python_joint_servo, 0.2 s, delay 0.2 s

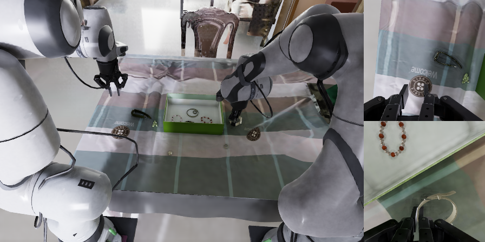R joints 5 26 6 -124 -5 149 -46, 545 -199 26, -2 -1 -100, 87 -50 -2, 6. L joints -4 6 9 -127 -1 133 -6, 538 345 179, 0 0 -100, 16 -99 0, 30. Camera -214 24 800, 70 2 -72, 6 -100 2
right.servo_j([0.083, 0.463, 0.104, -2.167, -0.095, 2.593, -0.802])
right.gripper.move(0.006)
left.servo_j([-0.074, 0.110, 0.149, -2.213, -0.012, 2.313, -0.100])
left.gripper.move(0.030)

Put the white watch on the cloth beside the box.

right.servo_j([0.081, 0.479, 0.106, -2.166, -0.107, 2.634, -0.817])
right.gripper.move(0.000)
